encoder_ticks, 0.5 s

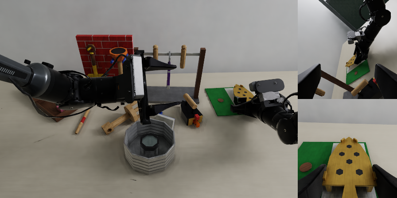R joints -10 138 -57 -14 -54 3, 527 -339 27, 94 5 -35, 5 -100 0, 64. L joints -26 123 -70 63 -59 13, 390 -69 185, 25 -96 -12, -65 -7 -76, 77. Camera 5 -20 452, 78 1 -62, 0 -100 -2
1934,3622,1395,1890,1432,2087,64,1753,3447,1252,2761,1373,2191,77

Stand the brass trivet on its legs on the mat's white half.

1934,3623,1393,1889,1432,2093,75,1753,3447,1252,2761,1373,2191,78
